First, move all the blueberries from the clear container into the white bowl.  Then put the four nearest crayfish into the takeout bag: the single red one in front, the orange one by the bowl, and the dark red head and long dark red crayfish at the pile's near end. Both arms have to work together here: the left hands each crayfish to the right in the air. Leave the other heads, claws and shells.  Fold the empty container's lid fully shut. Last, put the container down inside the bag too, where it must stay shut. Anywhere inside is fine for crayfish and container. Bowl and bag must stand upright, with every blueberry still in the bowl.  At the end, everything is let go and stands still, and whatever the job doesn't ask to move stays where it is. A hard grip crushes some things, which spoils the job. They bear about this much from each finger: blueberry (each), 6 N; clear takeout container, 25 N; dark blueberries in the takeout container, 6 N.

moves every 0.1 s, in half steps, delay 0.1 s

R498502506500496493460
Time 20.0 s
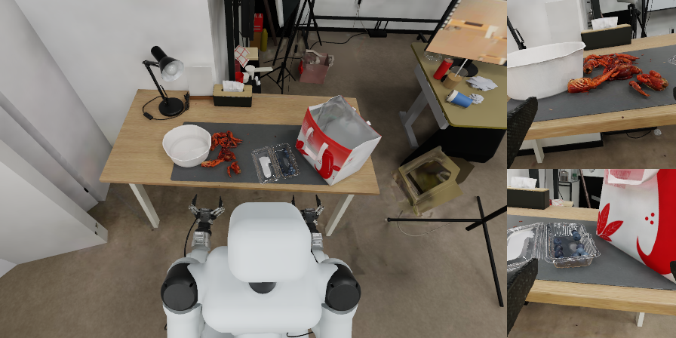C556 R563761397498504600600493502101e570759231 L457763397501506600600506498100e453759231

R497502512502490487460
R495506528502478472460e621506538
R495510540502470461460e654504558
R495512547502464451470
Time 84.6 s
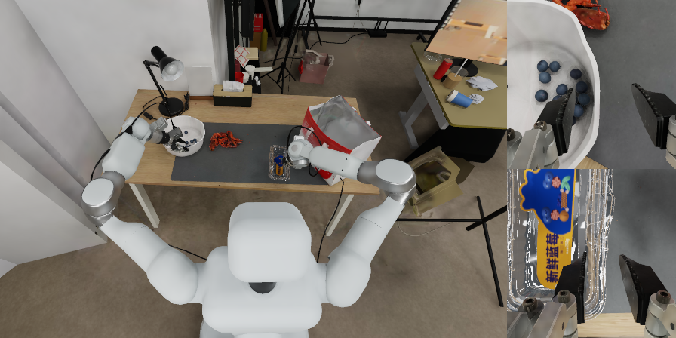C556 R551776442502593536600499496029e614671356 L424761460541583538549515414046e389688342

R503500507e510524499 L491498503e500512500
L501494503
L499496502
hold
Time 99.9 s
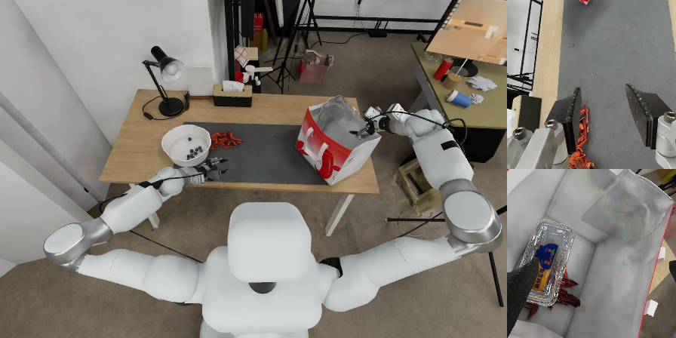C556 R609702449467566567555456571100e629641309 L478747424559550563507575434036e373695310

hold
hold
hold
hold
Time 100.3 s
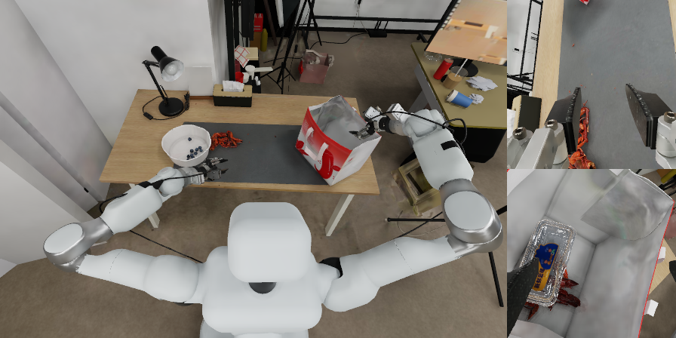C556 R609702449466566567555456571100e629641309 L478747424559550563507575434036e373695310

hold
hold
hold
hold
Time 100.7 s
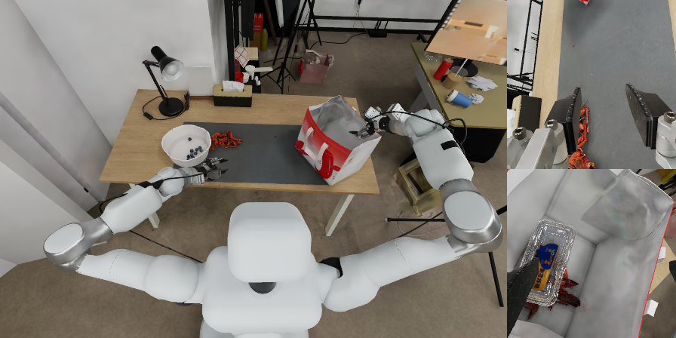C556 R609702449466566567555456571100e629641309 L478747424559550563507575434036e373695310

done
